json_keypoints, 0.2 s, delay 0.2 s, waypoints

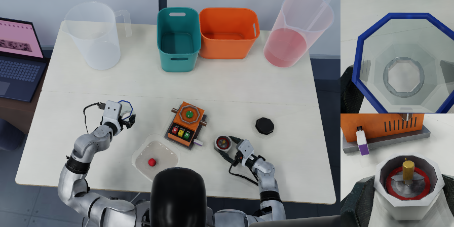R 292 -190 39, 61 72 -33, 77 -64 1, 64. L 350 187 154, 77 -25 -58, -26 -96 7, 69. Camera -16 21 990, 41 1 -91, 5 -100 1
{"right": {"points": [218.3, -276.4, 78.1, 259.4, -162.9, 38.0, 323.7, -216.9, 39.2]}, "left": {"points": [256.6, 217.4, 223.2, 338.0, 144.4, 156.6, 361.2, 230.2, 150.6]}}

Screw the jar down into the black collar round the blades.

{"right": {"points": [216.8, -275.9, 77.4, 265.0, -168.4, 36.3, 316.6, -213.2, 36.4]}, "left": {"points": [246.1, 177.9, 232.1, 322.7, 99.1, 171.8, 352.7, 165.1, 167.4]}}
